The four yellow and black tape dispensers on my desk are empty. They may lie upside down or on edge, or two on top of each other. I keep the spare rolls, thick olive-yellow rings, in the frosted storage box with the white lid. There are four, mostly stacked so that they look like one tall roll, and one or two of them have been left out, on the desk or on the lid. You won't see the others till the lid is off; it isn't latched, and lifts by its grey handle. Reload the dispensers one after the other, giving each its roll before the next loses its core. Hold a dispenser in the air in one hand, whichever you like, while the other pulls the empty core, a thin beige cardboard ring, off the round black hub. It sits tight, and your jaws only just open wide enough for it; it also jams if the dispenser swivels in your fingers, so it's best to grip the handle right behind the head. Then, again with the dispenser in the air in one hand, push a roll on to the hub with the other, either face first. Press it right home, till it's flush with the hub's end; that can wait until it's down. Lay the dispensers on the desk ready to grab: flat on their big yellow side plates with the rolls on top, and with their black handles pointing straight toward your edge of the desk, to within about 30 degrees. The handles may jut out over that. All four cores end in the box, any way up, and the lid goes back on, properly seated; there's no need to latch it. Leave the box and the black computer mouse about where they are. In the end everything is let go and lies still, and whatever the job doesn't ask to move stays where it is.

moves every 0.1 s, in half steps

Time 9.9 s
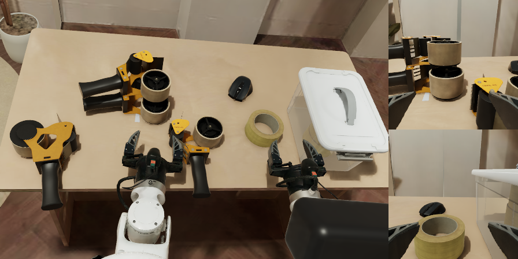C554 R600686382495506600600496506086e605669240 L509695381505514599600499495085e505669239

R490494498496500509500 L502498490504498491477
R478490498492500518500 L505496479508496482477
R466480495490500528500 L507500467509494470486
R459478495487498534500 L509498461509492466500
R452472496487496534500 L512496459505496463500
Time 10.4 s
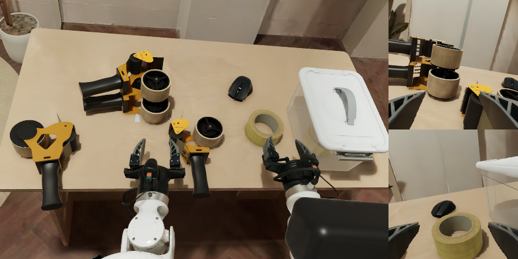C554 R593683382492514599598518505086e600669239 L511693375504506600597477498062e510667234

R452466496488498533500 L515494460500500462500
R445462495488494533500 L513492464493502465500
R441458495487492532500 L516490466488506468500
R458466497492494520500 L511490478491506480500
R459460499497490506500 L508490482491506487500
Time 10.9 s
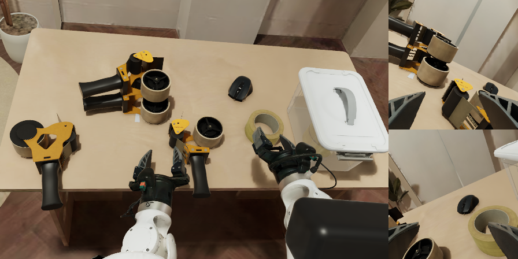C554 R580675380483522596591541507086e592668240 L515691367509511599588452497062e512663227

R451458497496486500500 L512492480485508485500
R442444497497484499500 L514488479483508484500
R465464498499490498500 L505492488489504492500
R468462499501486488500 L509490484484508495500e485496490
R458456497500480475500 L520492474472514490500e484496488
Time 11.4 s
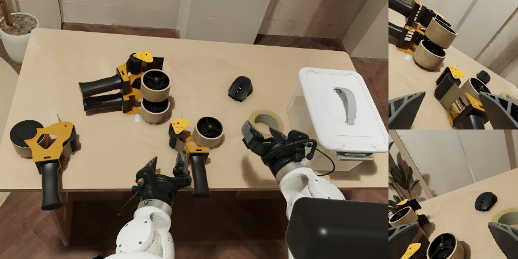C554 R570666379472527592592536518086e594669244 L519691362519526595582443499062e512662224

R457440500504480469500 L526480472469518494500
R463446499503480467500 L525478475468516499500
R472450499503482467500e552508559 L526476481467516506500
R479450500503482467500 L531474486468514508500
R493438504503484471500 L536472492471514509500
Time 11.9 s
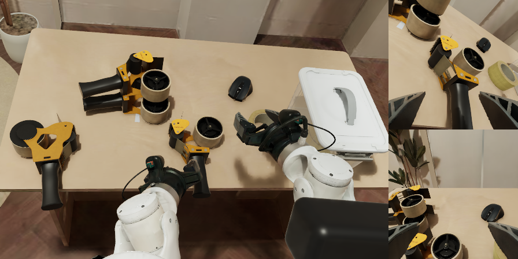C554 R563655379466536587594508533086e606671258 L526688355530556577584446506062e512664228

R507424505503488476500 L539474497472514511500e465534571
R509448504504494486500 L525478505485508506500e438526549
R535468502501496488500e615464554 L521490505485510510500e414526559
R553470506 L523494508483510511500
R560470511 L521492514486510512500
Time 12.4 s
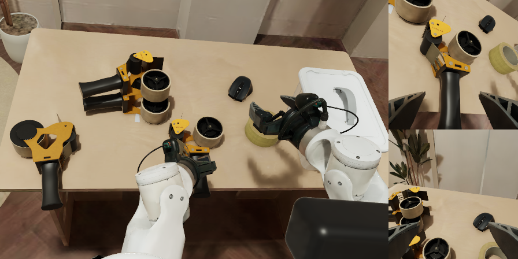C554 R570644380465538586593501538086e628665271 L533686355531571563588453509062e502670243

R544478506 L517494511489506508500e470510559
R536486504 L512498514489506508500e474506562
R531492504e549474499 L510500515487506509500
R530496505e555470498 L508500519490506510500
R527498504 L510498515492504506500e480500552
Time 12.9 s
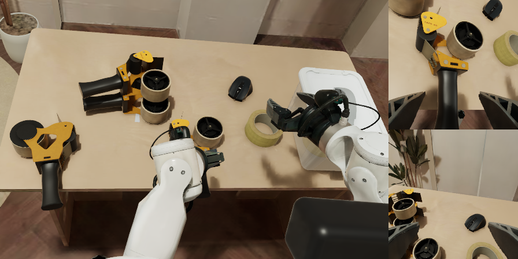C554 R578642381465537586593500538086e639660271 L536686358528580553591461510062e498671258

R522498502 L507500512493504504500e468496546
R516500500 L503500510494504506500
R508502502e539472502 L502502512492502506500
Re544466506 L505502513490504507500e414474573
R503504501 L501504515491504509500
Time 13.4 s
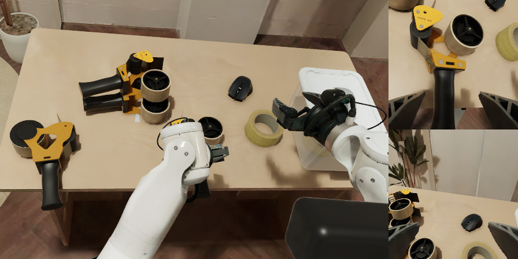C554 R581642381465537586593500537086e646655271 L537687360527585545593465511062e487669271

L494502514494504510500
Re518484504 L501500506e461478534
Re518484504 L496500505
hold
hold
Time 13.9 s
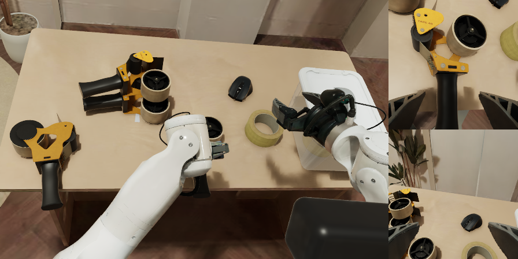C554 R581642381466538586593500537086e648653272 L537687362525587543594468510062e478664278

hold
hold
Re523476506
Re542456511
Re548446513
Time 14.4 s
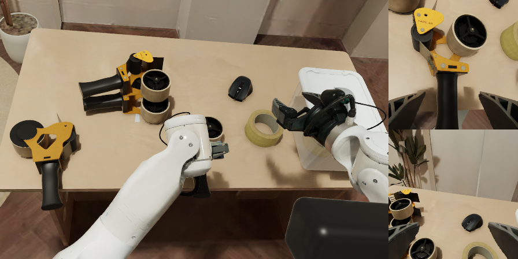C554 R580642381465537586593500537086e653648273 L537687361525587543594468510062e478664278

Re546440514
Re549432515
R504502500e550424517
R507504501e548418518
R509504500e545412517
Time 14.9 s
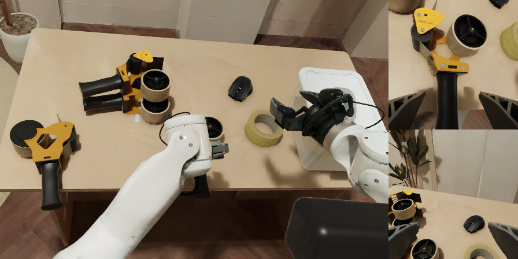C554 R579641381464537586592500539086e661635277 L537687361525587543594468510062e478664278

R513506500e541408517
R514506501e536406517
R516506500e532404517
R519504501498506501500e526404515
R522504502498506501500e522398516
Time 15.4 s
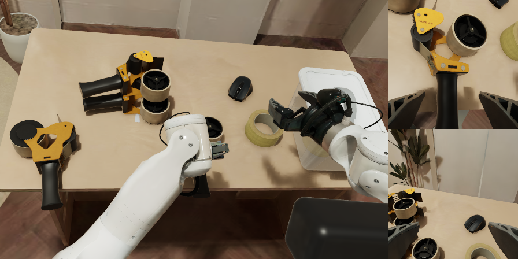C554 R578641381463537585592499540086e666621281 L537687361525587543594468510062e478664278

R520504503498506501500e518388517
R527504504498508501500e515374519
R532504505498510501500e513358520
R540504506498512501500e509342520
R548506509498514501500e505336518
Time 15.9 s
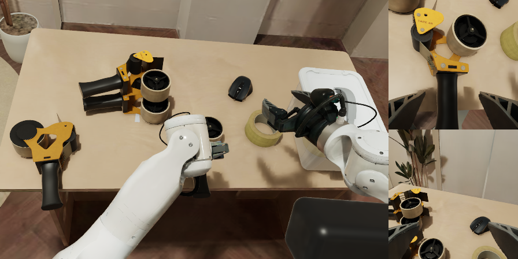C554 R573641380460537584590499543086e667613285 L537687361525587543594468510062e478664278

R555506509499514503500e506348511
R560506511499516503500e505360504
R566506513499518503500e506372499
R571504514499518503500e506384494
R574504515497520504500e506398490
